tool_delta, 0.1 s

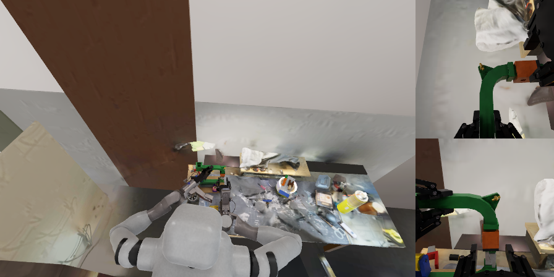R 117 1031 552, -1 1 100, 100 0 1, 43. L 43 964 591, 70 0 72, 0 100 0, 20. Camera 1193, 2 76 65, 100 -2 0

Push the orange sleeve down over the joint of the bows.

R499500504500500500499 L500500500500500500487
